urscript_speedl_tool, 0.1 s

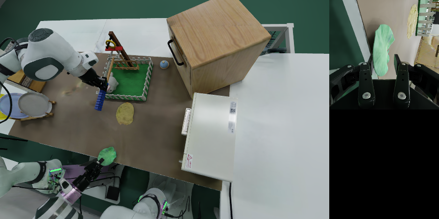R -514 773 -27, 44 51 74, 23 -86 45, 40. L -450 586 363, -1 100 -1, 99 1 -14, 21. Camera 810, -17 93 34, 98 18 0

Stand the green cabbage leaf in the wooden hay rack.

speedl(in_tool([0.001, 0.029, -0.007, 0.00, 0.00, 0.00]), a=5) # right
rq_move(137) # right
speedl(in_tool([0.002, 0.003, 0.001, 0.00, 0.00, 0.00]), a=5) # left
rq_move(255) # left
